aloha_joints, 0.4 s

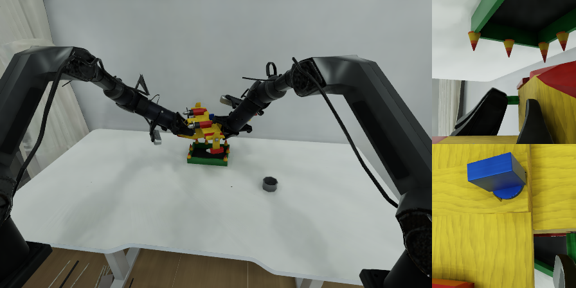R joints 21 149 -114 37 34 -21, 524 -5 115, 31 51 -80, 35 -85 -40, 10. L joints -2 143 -99 -74 49 -63, 526 116 130, 32 -74 -59, 92 40 0, 44. Camera -175 -57 511, 85 9 -52, 11 -99 0
[-0.032, 2.489, -1.724, -1.298, 0.850, -1.108, 0.44, 0.366, 2.607, -1.993, 0.640, 0.600, -0.364, 0.10]

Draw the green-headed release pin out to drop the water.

[-0.033, 2.490, -1.726, -1.294, 0.852, -1.111, 0.00, 0.363, 2.564, -1.899, 0.690, 0.562, -0.424, 0.08]
